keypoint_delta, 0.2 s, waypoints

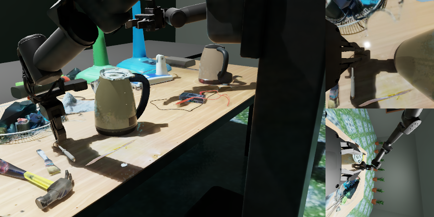R -116 87 1229, -43 9 -90, -90 -1 43, 49. L -335 413 897, 12 99 9, 61 0 -79, 21. Camera 436, 0 33 94, 100 0 0

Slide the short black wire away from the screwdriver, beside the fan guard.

R500500500504500498496500502 L499507500498501505503501498
